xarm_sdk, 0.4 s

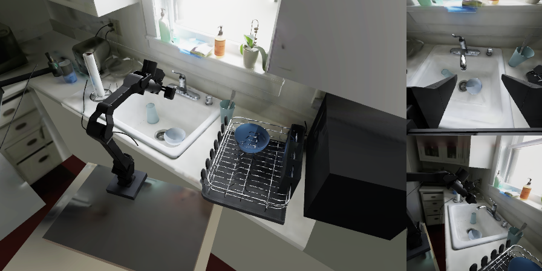R 387 -59 269, 75 -11 -65, -18 -98 -4, 86. Camera -546 -543 1000, 67 20 -71, 29 -96 0
arm.set_servo_cartesian([387.2, -59.5, 268.7, -176.7, -49.6, -12.9])
arm.set_gripper_position(848)

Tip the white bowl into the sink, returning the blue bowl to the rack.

arm.set_servo_cartesian([354.9, 10.2, 272.7, -180.6, -49.8, 2.6])
arm.set_gripper_position(850)
